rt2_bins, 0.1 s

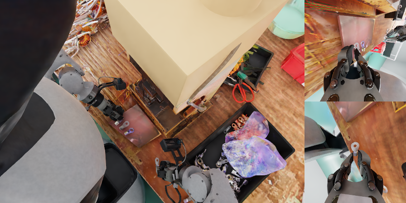R 195 -174 51, -26 55 -80, 74 -41 -53, 13. L 213 80 40, 23 -67 -70, -12 -74 67, 2. Camera 145 -192 954, 22 24 -95, 75 -67 0

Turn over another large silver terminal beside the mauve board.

0 127 128 124 126 134 120 236 128 128 126 128 128 128 255
